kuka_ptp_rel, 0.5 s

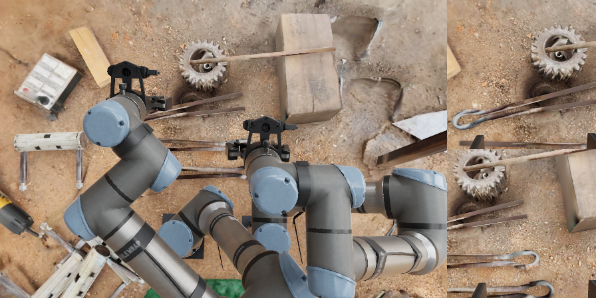R joints 0 -36 -106 -126 62 90, 262 -76 461, 47 2 -88, 0 -100 -3, 87. L joints -45 -53 -110 -85 71 41, 375 213 466, 49 3 -87, 0 -100 -3, 87. Camera 77 -3 1245, 21 1 -98, 3 -100 0

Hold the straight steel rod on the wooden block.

R: PTP_REL {A1 -14.53, A2 -8.19, A3 0.65, A4 7.49, A5 2.27, A6 -21.82}
L: PTP_REL {A1 -2.86, A2 0.68, A3 -3.64, A4 -0.19, A5 2.28, A6 8.02}
